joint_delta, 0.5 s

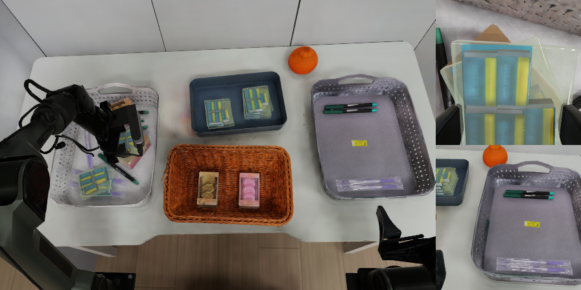R joints 5 0 -29 -2 62 0, 113 -302 281, 88 2 -48, 4 -100 3, 100. L joints 4 109 -69 -11 52 87, 358 280 82, 3 -17 -99, -97 -22 1, 64. Camera -2 1 864, 40 4 -92, -3 -100 -6

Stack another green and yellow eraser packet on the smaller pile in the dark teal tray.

L499473474510546485492
